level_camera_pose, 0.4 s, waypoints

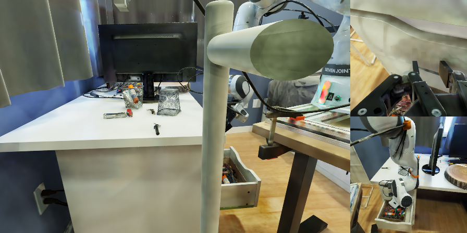R 166 355 802, -64 57 -52, -52 18 84, 36. Camera 250, 0 31 95, 100 0 0
R542589450436557448448518584036

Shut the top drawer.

R538589449437557447449521583036
